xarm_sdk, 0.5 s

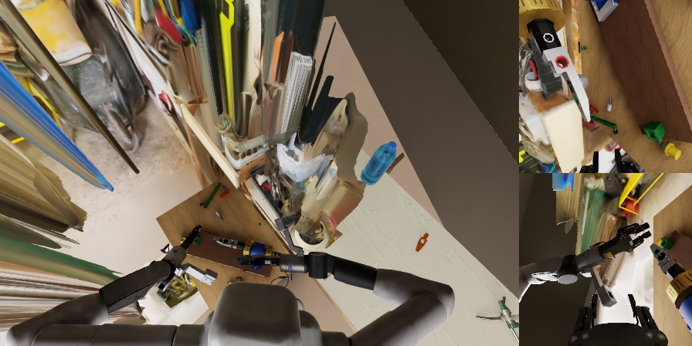R 253 81 183, 3 98 -19, 34 -19 -92, 44. L 370 255 84, 75 -22 -62, -48 47 -74, 24. Camera 37 12 1202, 47 2 -88, 5 -100 1
right.set_servo_cartesian([252.7, 81.0, 183.1, -101.6, -19.7, 2.1])
right.set_gripper_position(531)
left.set_servo_cartesian([370.2, 254.8, 84.5, -130.1, 14.3, -118.1])
left.set_gripper_position(285)

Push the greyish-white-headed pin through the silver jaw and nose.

right.set_servo_cartesian([252.7, 81.0, 183.1, -101.8, -19.7, 2.1])
right.set_gripper_position(535)
left.set_servo_cartesian([387.5, 282.0, 83.5, -140.5, 12.6, -121.7])
left.set_gripper_position(273)
